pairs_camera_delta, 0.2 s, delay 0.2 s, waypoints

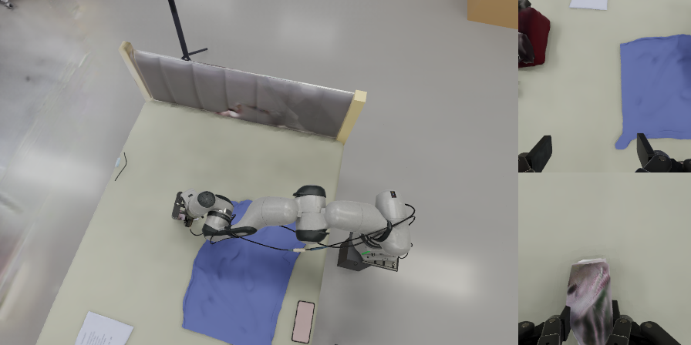R -350 211 1635, -41 30 86, 15 -91 38, 43. L 21 686 1056, -45 25 86, 26 -88 39, 89. Camera 1626, 0 -39 -92

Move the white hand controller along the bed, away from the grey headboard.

R: position x=-4 y=+6 z=+11 rotation rx=-0.2 ry=+0.0 rz=+0.1 grip=-40
